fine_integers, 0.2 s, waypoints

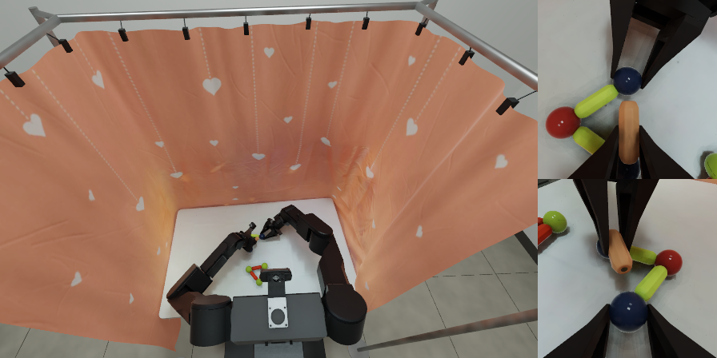R 461 44 31, -40 78 -48, 88 47 4, 33. L 417 96 56, 32 -50 -81, -70 -70 16, 17. Camera -117 26 1252, 63 -2 -78, -3 -100 -1
46059,4424,3148,-10812,-18570,-6912,3304,41682,9635,5605,25000,-9556,7073,1684

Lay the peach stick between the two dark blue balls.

46056,4431,3149,-10801,-18570,-6911,2288,41589,9591,4307,25028,-9571,6957,112
